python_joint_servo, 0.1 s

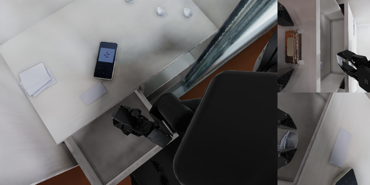R joints 11 -10 44 -124 -45 49 -67, 301 18 135, 63 5 -78, 9 -100 0, 43. L joints 47 31 -32 -82 -1 -46 25, 113 142 73, 89 -31 -33, -33 -94 0, 90. Camera 180 57 949, 13 -19 -97, -83 -56 0
right.servo_j([0.186, -0.170, 0.771, -2.171, -0.780, 0.849, -1.177])
right.gripper.move(0.043)
left.servo_j([0.819, 0.536, -0.560, -1.439, -0.026, -0.805, 0.434])
left.gripper.move(0.090)

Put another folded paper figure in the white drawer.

right.servo_j([0.117, -0.137, 0.855, -1.945, -0.725, 0.690, -1.105])
right.gripper.move(0.040)
